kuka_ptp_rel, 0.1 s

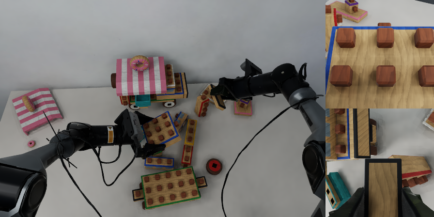R joints -3 114 -90 48 57 -19, 477 -188 152, 35 60 -72, 0 -77 -64, 31. L joints -13 109 -58 86 -58 -55, 349 18 138, 18 -91 -37, -96 -24 14, 95. Camera 14 15 800, 54 -3 -84, -5 -100 0

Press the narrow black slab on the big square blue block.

R: PTP_REL {A1 0.58, A2 -1.25, A3 1.87, A4 4.09, A5 1.55, A6 -1.96}
R: GRIP(0.0)
L: GRIP(54.5)
